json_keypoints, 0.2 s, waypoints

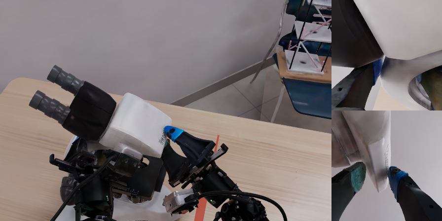R 366 82 286, 37 81 45, 4 -50 87, 25. L 350 218 260, 92 40 1, 27 -61 -74, 29. Camera -4 -9 798, 63 15 -76, 23 -97 0
{"right": {"points": [322.0, -15.6, 231.9, 365.1, 93.3, 266.5, 366.9, 71.0, 305.3]}, "left": {"points": [239.5, 170.7, 259.4, 356.3, 203.2, 242.2, 343.0, 233.3, 278.7]}}

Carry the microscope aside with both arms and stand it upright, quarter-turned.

{"right": {"points": [318.9, -17.3, 220.6, 361.4, 95.7, 246.3, 365.3, 67.9, 297.0]}, "left": {"points": [239.9, 173.6, 260.3, 358.4, 201.3, 237.3, 342.4, 239.3, 283.3]}}
